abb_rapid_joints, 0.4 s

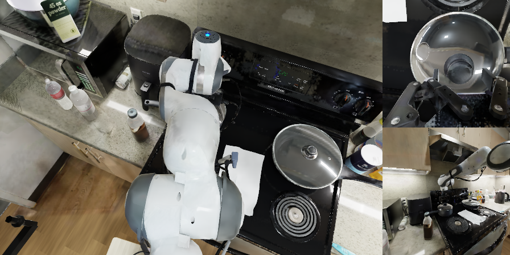R joints 9 30 -2 -86 1 116 9, 691 95 142, 0 -1 -100, 0 100 -1, 75. Camera 151 3 979, 45 12 -89, 25 -97 0
MoveAbsJ [9.5,30.1,-1.9,-85.9,0.6,116.0,8.5], vmax, fine, tool0;
g_MoveTo 74.9;

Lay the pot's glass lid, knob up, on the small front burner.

MoveAbsJ [9.5,29.9,-1.9,-86.9,0.6,116.9,8.5], vmax, fine, tool0;
g_MoveTo 34.5;
